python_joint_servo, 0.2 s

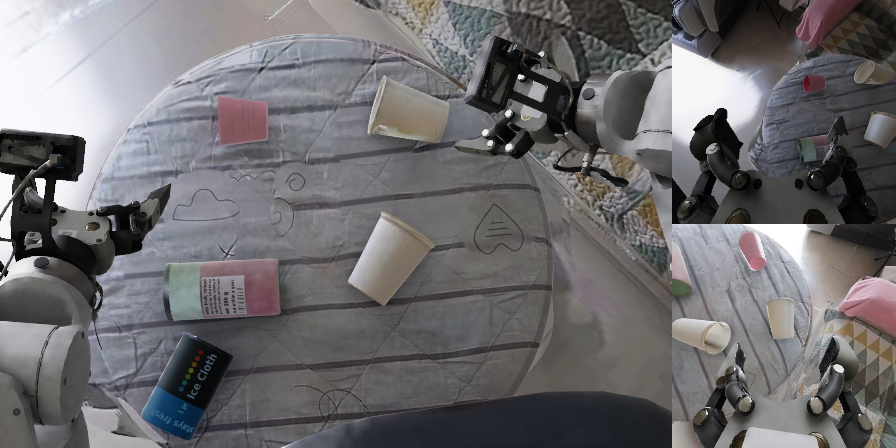R joints -55 -62 72 -77 -60 -55 41, 536 -164 141, 40 68 -62, 89 -43 11, 108. L joints 89 -84 -92 -126 78 -8 -63, 454 236 224, 79 -14 -59, -18 -98 -2, 121. Camera 192 28 1028, 24 -2 -97, -10 -99 0
right.servo_j([-0.959, -1.077, 1.259, -1.337, -1.050, -0.959, 0.719])
right.gripper.move(0.108)
left.servo_j([1.559, -1.464, -1.609, -2.202, 1.362, -0.136, -1.108])
left.gripper.move(0.121)

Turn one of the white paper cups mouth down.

right.servo_j([-0.868, -1.059, 1.123, -1.249, -1.034, -0.943, 0.687])
